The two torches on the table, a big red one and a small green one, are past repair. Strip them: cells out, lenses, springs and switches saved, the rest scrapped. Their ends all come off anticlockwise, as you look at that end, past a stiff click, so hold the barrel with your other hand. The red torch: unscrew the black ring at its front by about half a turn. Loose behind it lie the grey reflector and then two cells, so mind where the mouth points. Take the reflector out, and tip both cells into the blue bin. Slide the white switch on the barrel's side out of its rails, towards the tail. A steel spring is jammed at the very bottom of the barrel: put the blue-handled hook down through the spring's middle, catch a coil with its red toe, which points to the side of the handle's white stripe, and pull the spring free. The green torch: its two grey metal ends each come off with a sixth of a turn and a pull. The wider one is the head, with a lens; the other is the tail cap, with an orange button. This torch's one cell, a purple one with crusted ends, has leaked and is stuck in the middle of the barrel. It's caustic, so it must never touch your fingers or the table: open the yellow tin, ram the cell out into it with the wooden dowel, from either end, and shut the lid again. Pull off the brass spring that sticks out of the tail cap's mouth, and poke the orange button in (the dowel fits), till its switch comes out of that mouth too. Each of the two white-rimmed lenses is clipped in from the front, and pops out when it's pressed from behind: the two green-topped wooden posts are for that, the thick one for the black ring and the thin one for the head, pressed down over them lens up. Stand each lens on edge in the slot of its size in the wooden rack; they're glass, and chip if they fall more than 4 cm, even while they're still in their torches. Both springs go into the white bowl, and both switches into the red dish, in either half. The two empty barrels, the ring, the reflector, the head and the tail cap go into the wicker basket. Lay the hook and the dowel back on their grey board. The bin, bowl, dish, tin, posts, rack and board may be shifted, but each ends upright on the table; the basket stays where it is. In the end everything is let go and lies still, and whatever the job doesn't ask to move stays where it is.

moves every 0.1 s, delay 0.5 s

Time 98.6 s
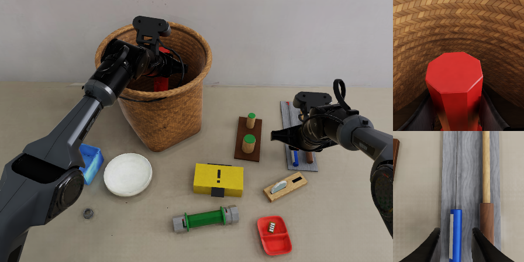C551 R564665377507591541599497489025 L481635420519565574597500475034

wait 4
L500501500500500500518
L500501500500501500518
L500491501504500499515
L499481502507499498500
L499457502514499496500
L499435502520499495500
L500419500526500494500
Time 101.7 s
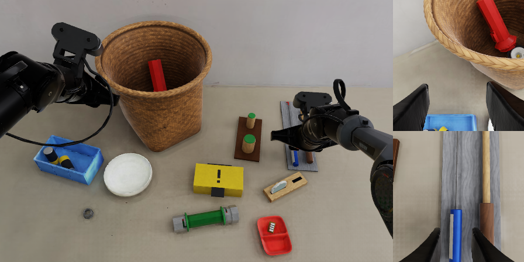C551 R564665377507591541599497489025 L447616377502571570594523475051

L493571452470496498500
L495565450471496497500
L497560449472496496500
L499545457477496496500
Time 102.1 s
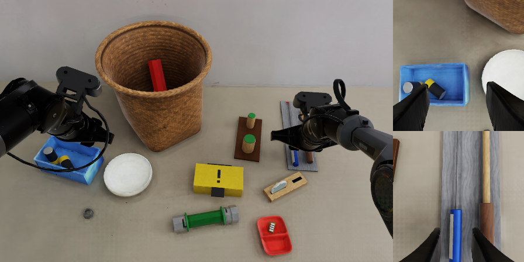C551 R564665377507591541599497489025 L442635366496586551594520474051

L500533466482497496500
L500518479489499498500
L499510487493500499500
L499505491496500500500
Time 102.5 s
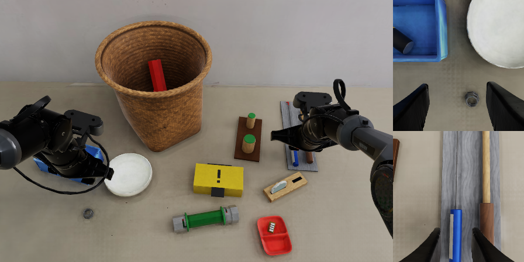C551 R564665377507591541599497489025 L438660349496598519596509474051

L499504493496500501500
L499504493496500501500
L499504493496501501500
L499503495
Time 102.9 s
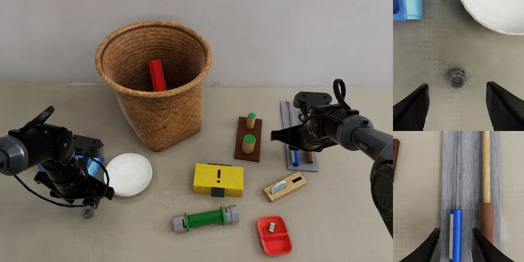C551 R564665377507591541599497489025 L438669340499600503597502476051

L499502497
L500501498
hold
hold
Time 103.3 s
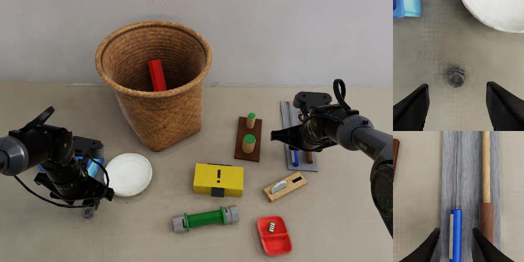C551 R564665377507591541599497489025 L438670340499600502597501476051

hold
L499507501
L498515501500499500500
L498522501
